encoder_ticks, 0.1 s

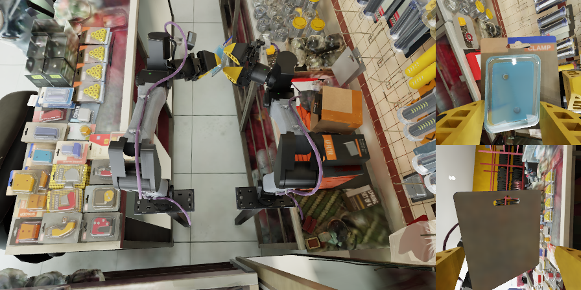R joints -3 83 49 35 -66 87, 373 -49 311, 45 89 1, 7 -3 -100, 93. L joints -7 85 71 -19 59 -38, 364 -5 304, 33 -90 -29, -27 -38 88, 53. Camera -156 24 994, 35 -4 -94, -5 -100 3
2012,2991,2606,2448,1296,3035,93,1970,3018,2851,1833,2717,1620,53

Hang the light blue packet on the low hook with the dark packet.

2012,2991,2606,2448,1296,3035,93,1930,3011,2847,1831,2718,1620,42
